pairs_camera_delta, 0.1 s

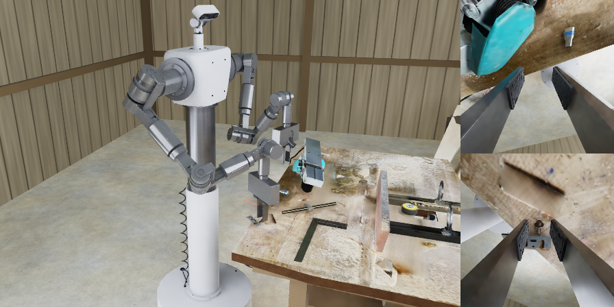R 134 262 1750, 0 94 34, 49 30 -82, 30. L 268 33 2063, 0 94 34, -66 25 -71, 39. Base. Head 0 46. Camera 875, 0 -94 -34

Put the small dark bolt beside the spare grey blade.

R: position x=+1 y=-29 z=-9 grip=-1 | L: grip=+1 | base forward=+0 left=+0 turn_left=+0.0 | head pan=+0.0 tilt=-0.1
